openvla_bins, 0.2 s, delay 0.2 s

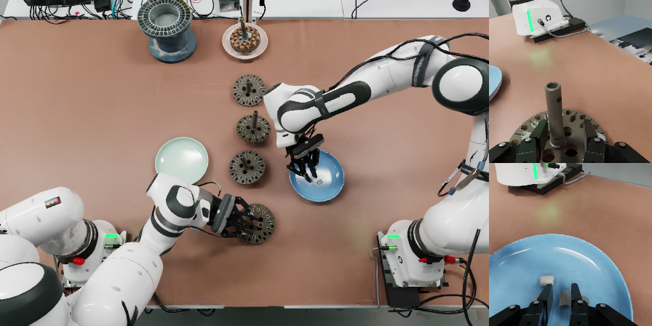R 241 50 1062, 43 82 38, -83 53 -19, 25. L 25 206 963, 81 43 40, -39 90 -18, 44. Camera 1043, 0 -34 -94

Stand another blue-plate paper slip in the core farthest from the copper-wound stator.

128 128 128 128 128 128 72 129 128 128 129 127 128 104
